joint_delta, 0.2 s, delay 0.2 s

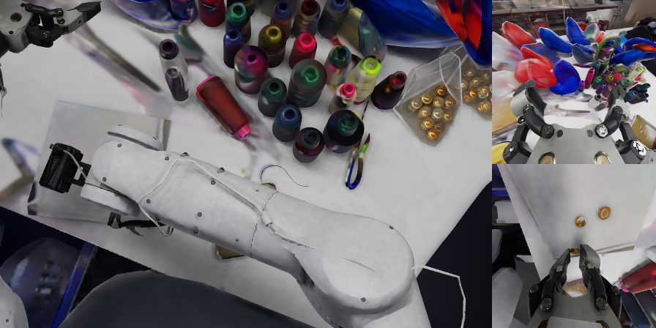R joints -16 -110 -16 -62 -19 -2 67, 263 216 36, 0 17 -99, 100 3 0, 16. L joints 83 -85 -122 -126 50 -31 -62, 462 336 321, 93 -28 -25, -28 -96 3, 120. Camera 199 -6 1025, 16 6 -98, 34 -94 0

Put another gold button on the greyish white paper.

R450466512572458487496515
